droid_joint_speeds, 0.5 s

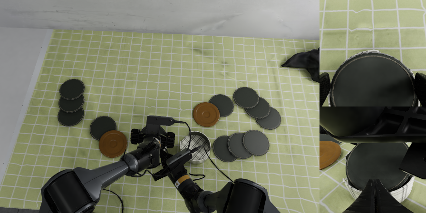R joints 68 118 -34 36 -63 -5, 255 44 45, 77 55 -32, 57 -82 -2, 0. L joints -48 100 -54 50 32 -85, 318 73 57, 57 -1 -82, -4 -100 -2, 97. Camera 17 44 931, 43 1 -90, 5 -100 1

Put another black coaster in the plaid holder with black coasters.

[0.00, 0.00, 0.00, 0.00, 0.00, 0.00, 1.00, 0.00, 0.00, 0.01, 0.03, 0.00, -0.03, 0.00]
